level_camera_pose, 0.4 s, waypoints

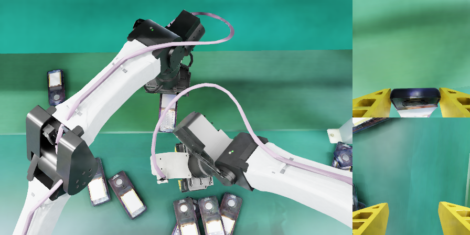R 12 690 215, -42 89 17, -12 -24 96, 50. L -17 646 408, 3 97 25, 99 0 -11, 46. Camera 763, 0 89 45, 100 0 0
R503673304458589517488476596050 L496661352503597525599500489046

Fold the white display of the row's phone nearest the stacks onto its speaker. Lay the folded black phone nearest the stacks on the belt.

R502674302458590512485480597050 L496663367500588547600498502041
